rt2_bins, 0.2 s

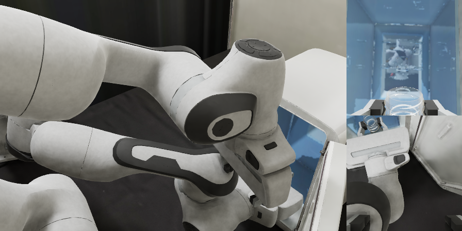R 333 -340 312, 2 0 -100, -1 -100 0, 78. L 535 -239 161, 97 22 6, 22 -98 1, 38. Camera -1 -727 858, 35 71 -62, 90 -44 0

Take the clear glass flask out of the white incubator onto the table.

0 128 128 128 128 128 128 0 128 128 128 128 128 128 153
